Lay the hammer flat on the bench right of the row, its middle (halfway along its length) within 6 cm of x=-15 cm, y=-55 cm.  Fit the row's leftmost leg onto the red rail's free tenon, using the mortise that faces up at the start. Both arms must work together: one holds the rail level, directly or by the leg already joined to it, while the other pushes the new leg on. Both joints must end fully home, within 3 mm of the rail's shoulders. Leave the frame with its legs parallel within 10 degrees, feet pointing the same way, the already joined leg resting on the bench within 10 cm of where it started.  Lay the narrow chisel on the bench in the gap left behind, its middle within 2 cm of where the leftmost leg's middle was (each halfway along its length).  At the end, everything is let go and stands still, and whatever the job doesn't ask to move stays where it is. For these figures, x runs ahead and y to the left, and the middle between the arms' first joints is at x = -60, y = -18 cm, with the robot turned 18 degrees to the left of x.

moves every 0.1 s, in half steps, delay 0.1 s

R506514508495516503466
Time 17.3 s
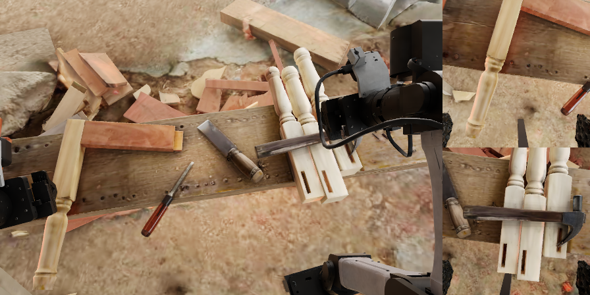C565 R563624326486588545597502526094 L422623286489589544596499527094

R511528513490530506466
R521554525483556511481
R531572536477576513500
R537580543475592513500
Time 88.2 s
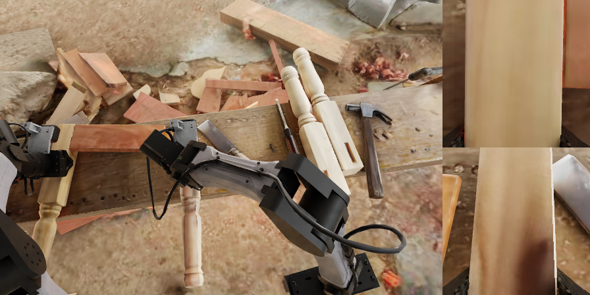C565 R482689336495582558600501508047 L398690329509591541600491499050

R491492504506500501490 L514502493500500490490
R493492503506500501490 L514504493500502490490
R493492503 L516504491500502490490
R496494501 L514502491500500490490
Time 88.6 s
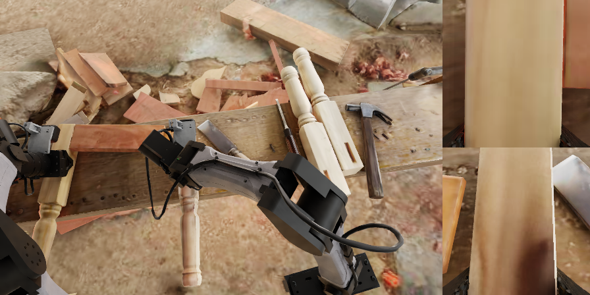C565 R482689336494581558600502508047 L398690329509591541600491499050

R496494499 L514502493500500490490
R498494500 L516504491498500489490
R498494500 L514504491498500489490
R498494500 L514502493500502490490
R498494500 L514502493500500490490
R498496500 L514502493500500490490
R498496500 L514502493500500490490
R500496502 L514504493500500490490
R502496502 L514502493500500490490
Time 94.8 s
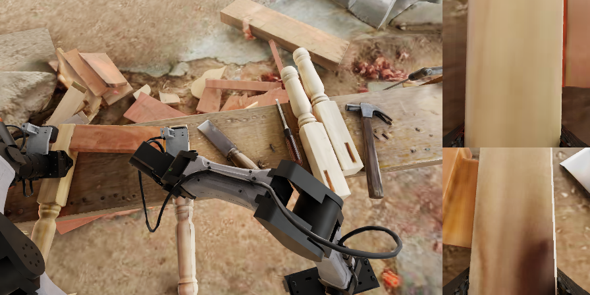C565 R477688331493580560599501510047 L398690329511590543599488498050

R488496497500516500490 L508504494
R492498498500516498490 L508504494
R491496502500516498490 L510504494
R493496503500516498490 L510504494
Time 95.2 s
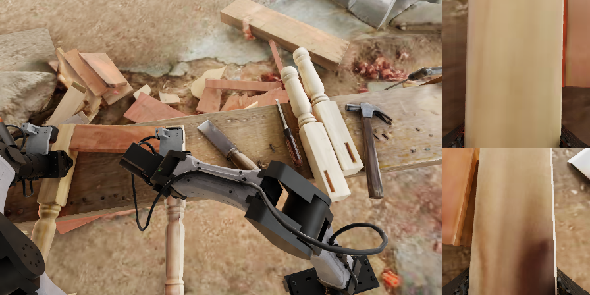C565 R474688331496580560600502505047 L398690329511590543599488498050

R493508505500514498490 L503502495495500505490
R492520506500512498490 L501502494495500511490
R477512501501504504490 L516496500497508514490
R460502495501496513490 L530492505499516514490
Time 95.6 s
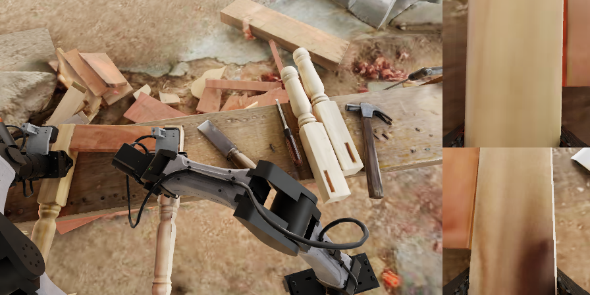C565 R472690332500580560600501498047 L398690329510590543599489498050

R439484490501490521490 L552488508500522508490
R417476487502484529490 L574486510501528506490
R417476487502484529490 L572486510502528509490
R419476488502484529490 L570486510502528511490
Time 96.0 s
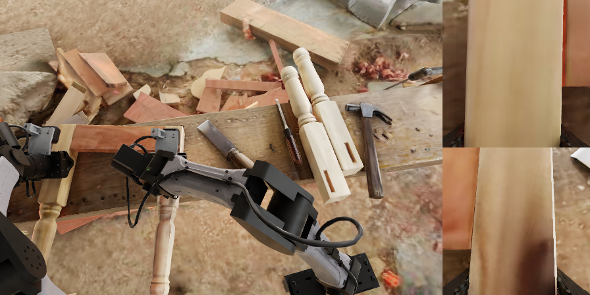C565 R472690332501580560600500497047 L398691329506590544600494499050

R417476487501484531490 L570486510500528508490
R417476487501484531490 L567486511499528504490
R416476489501484531490 L567486511500528502490
R416474489501484531490 L567486511500528502490
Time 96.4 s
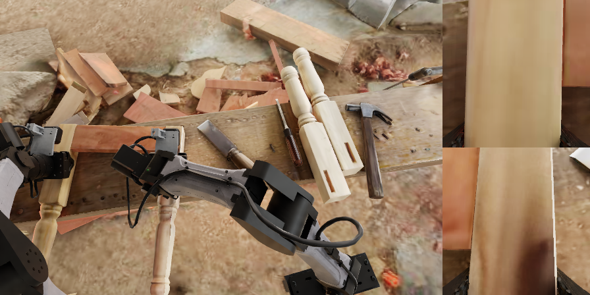C565 R472691332502580560600500497047 L398691329503590544600498499050

R434484491501488525490 L550488507499524506490
R450490495502492519490 L536490506496520509490
R460496497501494515490 L526490504495516511490
R468502497499494512490 L518492502495514515490
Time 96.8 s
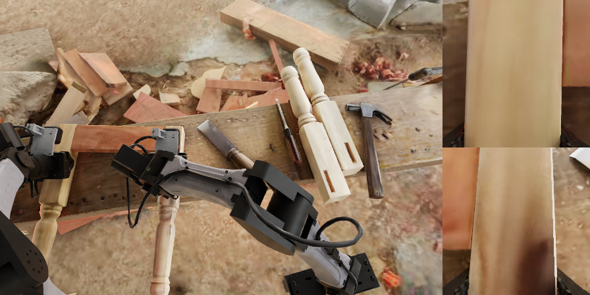C565 R472691332502580560600500497047 L398691329502590544600498499050

R470504497499496512490 L516492502495514515490
R476506497500496510490 L510492502494512517490
R480510498498498508490 L506492501494510517490
R486512499499498506490 L500492500494508519490
R490516500499498504490 L496494499494508519490
R496518499498500502490 L490494498493506521490
R500520500 L486494497493504523490
R500520500 L486494497493504523490
R500520500 L486494497493504523490
R500520500 L488494497493504521490
R500520500 L488494497493504521490
R500520500 L486494497493504521490
R500520500 L486494497493504521490
R500520500 L486494497493504521490
R500520500 L486494497493504521490
R500520500 L486494497493504521490
R500518500 L486494497494504519490
R500518500 L486496497494504517490
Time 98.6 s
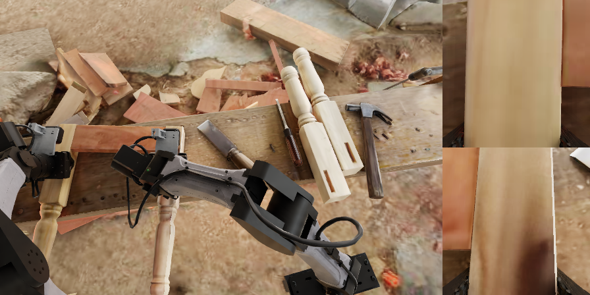C565 R472691332502580560600500497047 L398691329500590543600501499049

R500518500 L488496497497504514490
R500520500 L488496497497504514490
R500518500 L488494497497504512490
R500518500 L488496497497504512490
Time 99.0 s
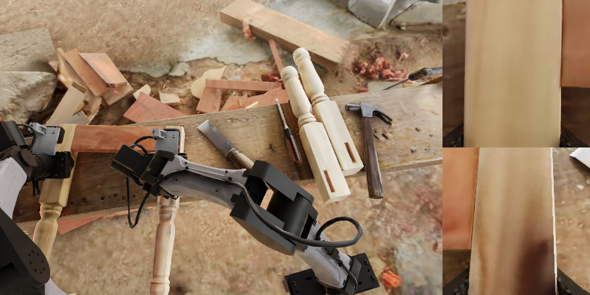C565 R472691332502580560600500497047 L398690329499590543600502499049

R500520498498500500525 L488496497497504512532
R498518498498500500526 L488496497497504512532
R500518500498500500523 L486494499497502512527
R509516496 L470484504502494511500
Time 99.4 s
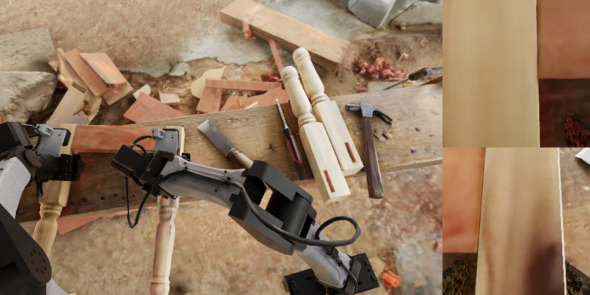C565 R471691332500579561600502497071 L401692327501592540600502493080

R512512494495500495500 L464482506506490510500
R514512493495500495500 L463480508506490508500
R514514493495500493500 L465480511506490508500
R515486487495500493500 L466456498506490508500
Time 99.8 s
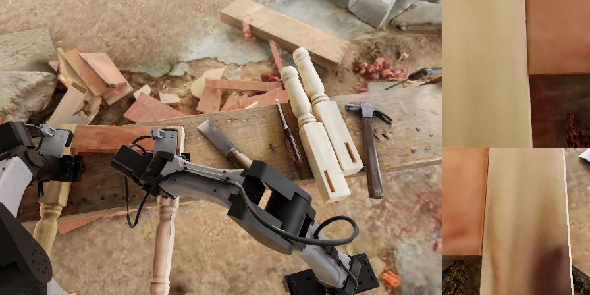C565 R470691333499579562600503497072 L401692327500592538600503492080

R516460483495500493500 L468432487506488508500
R516412473495500493500 L470388469508488508500
R514364466495500495500 L475352455508490508500
R512342464 L477348450509490506500
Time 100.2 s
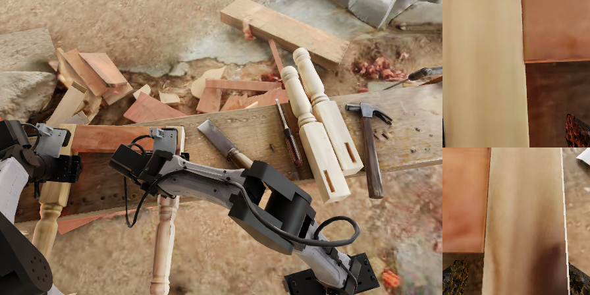C565 R470690332500579561600502497072 L402688325499592538600504492080

R521338464 L478364454507490504500
R526370467 L475398468506490501500
R536406469496502491500 L476424478506490501500
R543446475495502487500 L476446490506490501500
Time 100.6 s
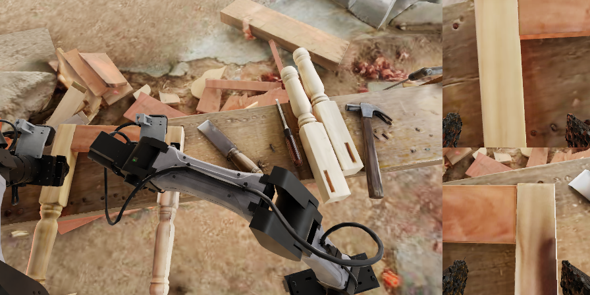C565 R466669330497579562600506498072 L402669316498592538599506492080

R539462480497502487500 L473456500510490502500
R535468483498502491500 L469456509512490503500
R528466486499500494500 L466454513515490505500
R525464487 L466454515515490505500
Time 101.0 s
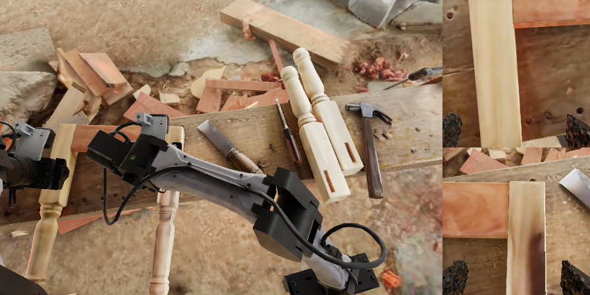C565 R468668328499580560600503497072 L404668314499594535600504491080

R525464487 L463456516515490505500
R525464487 L463456516515490505500
R525464487 L463454516515488505500
R525466487 L463456516515488505500
R523466489 L465456517515488505500
R518474492 L465456517517488506500
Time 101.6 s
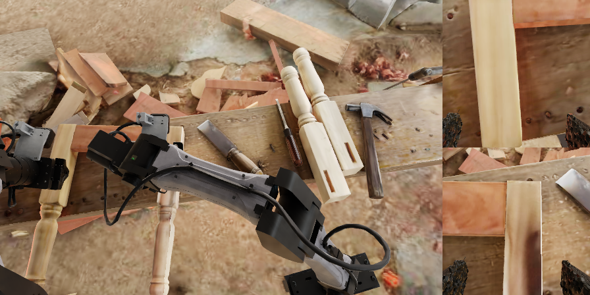C565 R469666327500580560600502497072 L403668314499594535599504491080

R515486495 L465456517517488506500
R515490495 L465456517515488505500
R513490495 L466458515515488505500
R513490495 L466458515515488505500
R513490497 L466458515515488505500
R513490497 L466458515515488505500
R513490497 L466458515515488505500
R513490497 L466458515515488505500
R513490497 L466458515515488505500
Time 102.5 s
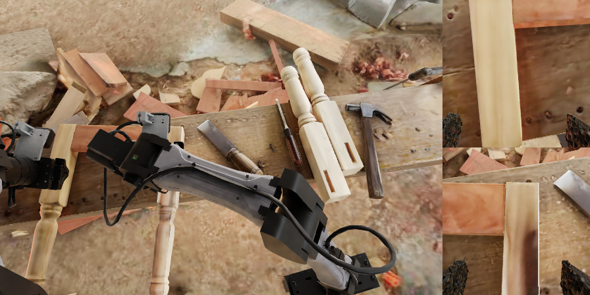C565 R470665327500580560600502497072 L403668314499594535599504491080

R511490496 L466458515515488505500
R509488498 L470460514513490505500
R504490499 L478470514512492503500
R502494500 L490484510508496502500
